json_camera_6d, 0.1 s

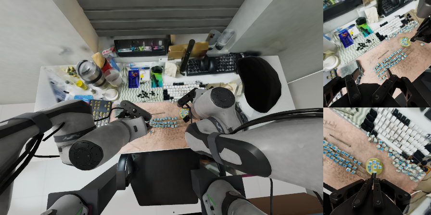R 161 47 676, -4 22 98, 80 -58 16, 4. L -104 54 591, 18 -14 97, 86 51 -8, 88. Camera 714, 4 -21 -98
{"right": {"position": [0.161, 0.047, 0.676], "rotation": [-0.605, -0.782, 0.150, 0.795, -0.585, 0.160], "gripper": 0.004}, "left": {"position": [-0.104, 0.054, 0.591], "rotation": [0.486, -0.848, -0.211, 0.855, 0.511, -0.083], "gripper": 0.088}}

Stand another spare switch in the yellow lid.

{"right": {"position": [0.162, 0.049, 0.680], "rotation": [-0.611, -0.778, 0.148, 0.791, -0.591, 0.161], "gripper": 0.000}, "left": {"position": [-0.104, 0.054, 0.591], "rotation": [0.486, -0.848, -0.211, 0.855, 0.511, -0.083], "gripper": 0.088}}
